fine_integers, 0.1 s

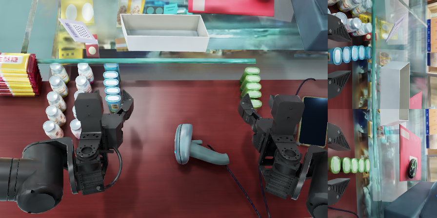R 469 -259 119, 82 -5 -58, -6 -100 0, 55. L 482 111 118, 82 0 -58, 0 -100 0, 57. Camera 149 2 868, 37 -3 -93, -1 -100 2
46900,-25877,11915,27661,-816,14331,5490,48175,11147,11826,27869,51,14467,5701

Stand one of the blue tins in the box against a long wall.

46781,-25983,11477,27677,-859,14285,5562,48191,11148,11498,27875,44,14452,5612
